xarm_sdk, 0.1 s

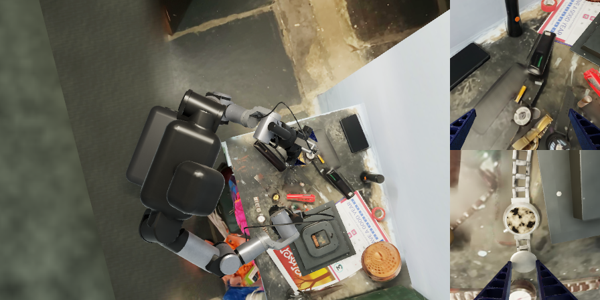R 412 -86 19, -1 0 -100, 57 -82 0, 28. L 435 237 163, 79 -9 -61, -11 -99 0, 103. Camera 139 120 2012, -2 0 -100, 93 36 -2
right.set_servo_cartesian([412.2, -86.3, 18.9, -179.8, 0.3, 34.7])
right.set_gripper_position(229)
left.set_servo_cartesian([434.9, 236.6, 162.8, -179.7, -52.5, -6.8])
left.set_gripper_position(850)

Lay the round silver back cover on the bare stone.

right.set_servo_cartesian([405.4, -76.3, 47.0, -179.5, -1.0, 33.7])
right.set_gripper_position(185)
